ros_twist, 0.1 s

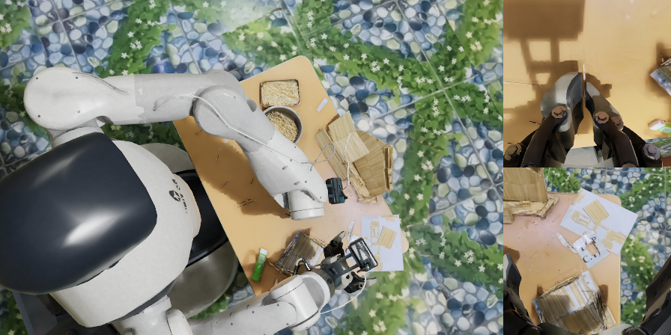R 453 -254 169, 79 10 -60, 13 -99 0, 126. L 374 -77 28, 0 0 -100, -22 -97 0, 0. Camera 227 -128 1431, 5 14 -99, 92 -38 0

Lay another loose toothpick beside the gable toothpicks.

right_twist: {linear: {x: 0.000, y: 0.000, z: 0.000}, angular: {x: 0.00, y: 0.00, z: 0.00}}
right_gripper: {position: 0.126}
left_twist: {linear: {x: -0.136, y: 0.048, z: 0.033}, angular: {x: 0.00, y: 0.03, z: 0.19}}
left_gripper: {position: 0.000}
